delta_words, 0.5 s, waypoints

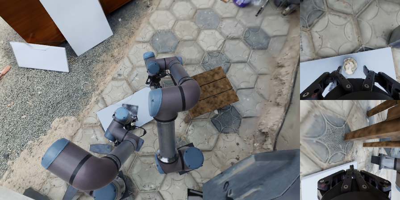R 70 1246 470, 25 75 -61, 37 -66 -65, 0. L -152 1283 262, 2 100 3, -95 3 -32, 78. Camera 1343, 0 95 32, 100 0 0

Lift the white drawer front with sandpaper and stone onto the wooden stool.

R right 0 tipaway 0 close 1 L left 133 up 45 near 22 tipaway 2 cw 45 close 63
